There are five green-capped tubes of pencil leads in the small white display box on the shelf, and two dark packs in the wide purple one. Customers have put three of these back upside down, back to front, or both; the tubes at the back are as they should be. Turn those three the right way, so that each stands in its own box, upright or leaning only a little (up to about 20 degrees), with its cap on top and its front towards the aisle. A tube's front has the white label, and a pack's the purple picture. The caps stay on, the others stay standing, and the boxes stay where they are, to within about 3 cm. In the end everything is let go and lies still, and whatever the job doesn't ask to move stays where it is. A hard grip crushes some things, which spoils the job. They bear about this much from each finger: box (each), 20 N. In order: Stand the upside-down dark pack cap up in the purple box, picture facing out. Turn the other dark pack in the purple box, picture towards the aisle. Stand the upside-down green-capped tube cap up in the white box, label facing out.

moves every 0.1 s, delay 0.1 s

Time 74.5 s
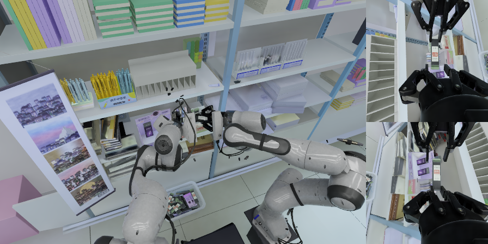C544 R516704462424540551490415552029e643675351 L495700452516549585509585449057e461671286

R502501498 L495503506
R502501498 L496503506
R502501499 L498502504
R502502499 L499501502
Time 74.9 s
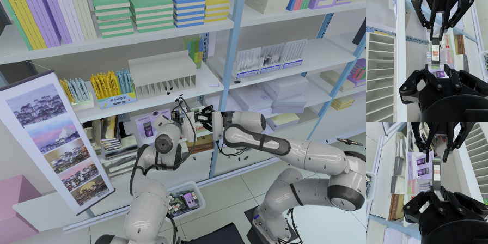C544 R516703462424539551490415551029e643675351 L494701453515550585511585449057e462671287

R502502499
R502502499
hold
L500501498
